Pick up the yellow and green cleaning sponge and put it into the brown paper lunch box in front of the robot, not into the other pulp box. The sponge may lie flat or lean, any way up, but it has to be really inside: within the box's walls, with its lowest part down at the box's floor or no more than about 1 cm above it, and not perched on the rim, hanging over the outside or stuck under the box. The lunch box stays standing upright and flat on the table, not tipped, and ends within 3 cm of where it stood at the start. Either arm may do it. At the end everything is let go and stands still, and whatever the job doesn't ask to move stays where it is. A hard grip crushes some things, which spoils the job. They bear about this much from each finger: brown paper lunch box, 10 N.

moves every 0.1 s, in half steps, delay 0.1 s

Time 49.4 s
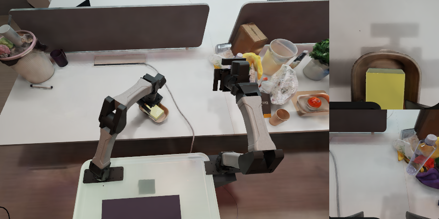C561 R568676381496563578600500504074 L481726375481597516563500577073

L523386487508500495500
L542416477506500496500
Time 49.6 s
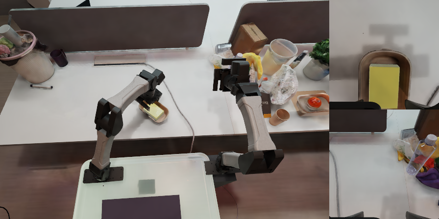C561 R568676381496563578600500504074 L481715374483597519563496577073

L558446470508500495500
L546486471
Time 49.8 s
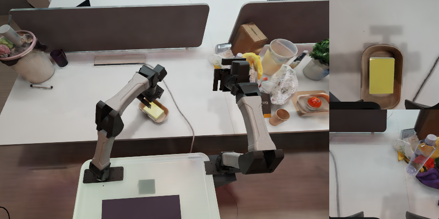C561 R568676381496563578600500504074 L485706372485596522564492577073

L527498480
L514500493504496500500
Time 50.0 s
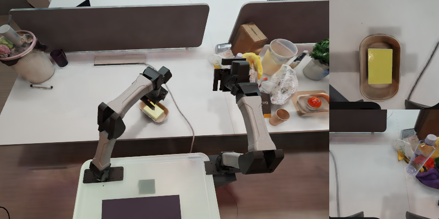C561 R568676381496563578600500504074 L489705368486597522565492576073

L510502497
L510502495
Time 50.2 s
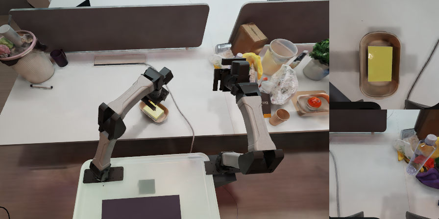C561 R568676381496563578600500504074 L490705368486597522564491577073

L512502493
L508502497
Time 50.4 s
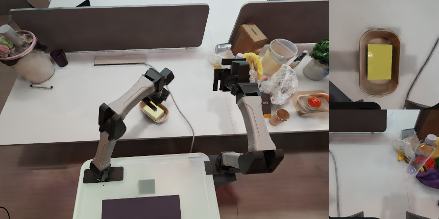C561 R568676381496563578600500504074 L492705367487597523564491577073

hold
hold
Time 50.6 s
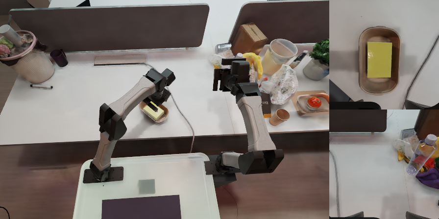C561 R568676381496563578600500504074 L493705366487597523563491577073

L496502504
L496502504
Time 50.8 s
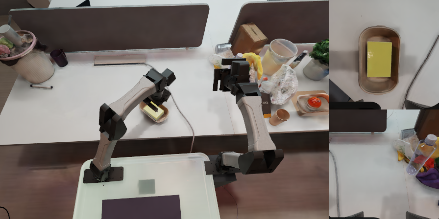C561 R568676381496563578600500504074 L493705366487597523563490577073

L496502504
L498502502
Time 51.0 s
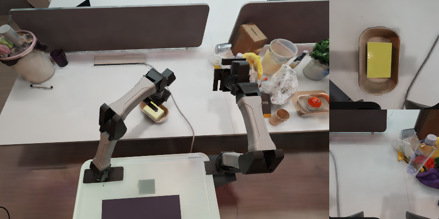C561 R568676381496563578600500504074 L493705366487596523563490577073

hold
hold
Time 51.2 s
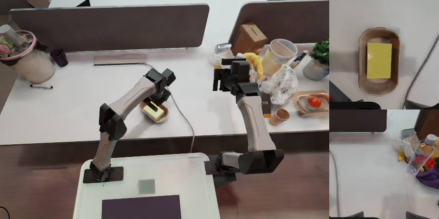C561 R568676381496563578600500504074 L492705366486596524563490577073

hold
hold
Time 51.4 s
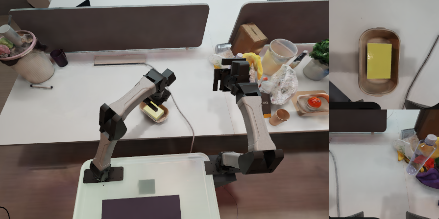C561 R568676381496563578600500504074 L492705366486596524563490577073

hold
hold
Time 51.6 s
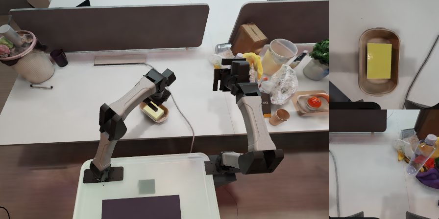C561 R568676381496563578600500504074 L492705366486596524563490577073

hold
hold
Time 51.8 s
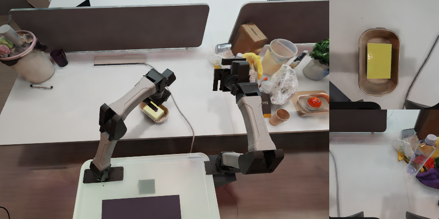C561 R568676381496563578600500504074 L492705366486596524563490577073

hold
hold
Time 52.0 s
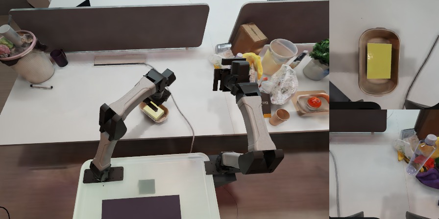C561 R568676381496563578600500504074 L492705366486596524563490577073

hold
hold
